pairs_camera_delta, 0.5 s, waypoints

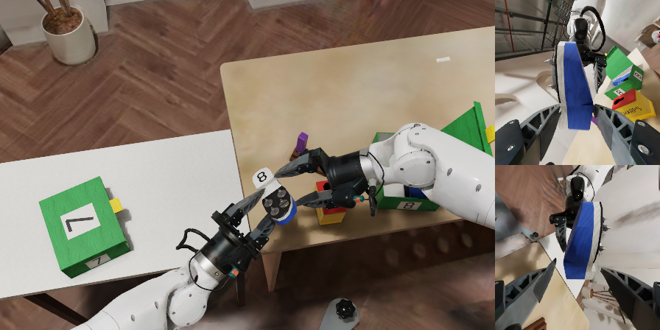R 83 52 939, -83 27 49, -53 -65 -54, 75. L 44 73 951, 69 -71 15, 55 65 52, 50. Camera 1051, 0 -48 -88

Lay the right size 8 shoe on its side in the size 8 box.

R: position x=-11 y=+4 z=+8 rotation rx=-0.1 ry=+0.2 rz=+0.0 grip=+2 | L: position x=+0 y=+0 z=+0 grip=-41
